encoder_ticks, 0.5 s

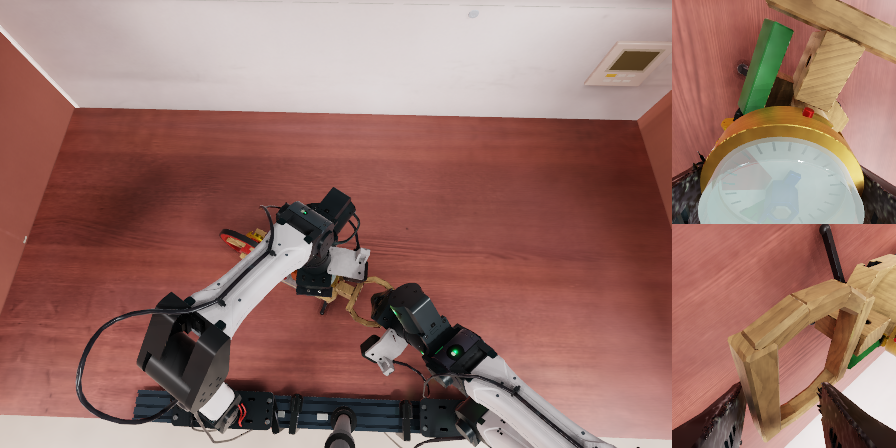R joints 41 59 28 -21 2 -109, 210 -69 106, 48 38 -79, 34 75 57, 43. L joints -33 102 78 -67 4 61, 267 61 119, -3 -7 -100, -100 6 3, 79. Camera 47 17 934, 38 2 -93, 4 -100 -1
2517,2721,2370,1804,2075,805,43,1673,3203,2936,1291,2093,2737,79

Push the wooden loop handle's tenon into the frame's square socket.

2458,2670,2291,1873,1936,774,44,1673,3203,2936,1291,2093,2737,37
